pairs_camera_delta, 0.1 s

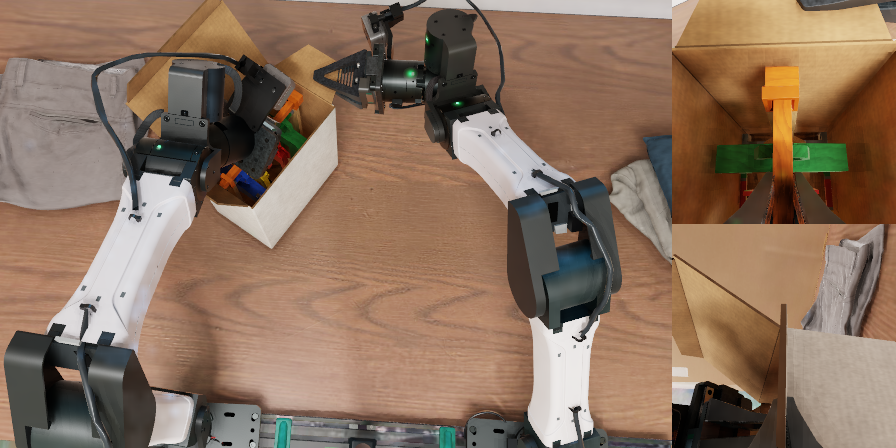R -20 -206 810, -99 -8 14, 13 14 98, 3. L -92 -137 805, 41 -31 86, 80 57 -18, 9. Camera 921, 0 -30 -96

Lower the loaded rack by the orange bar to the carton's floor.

R: position x=+0 y=+0 z=+0 rotation rx=+0.0 ry=+0.0 rz=-0.1 grip=-3 | L: position x=+0 y=+3 z=+2 rotation rx=-0.9 ry=-0.1 rz=-0.3 grip=-9
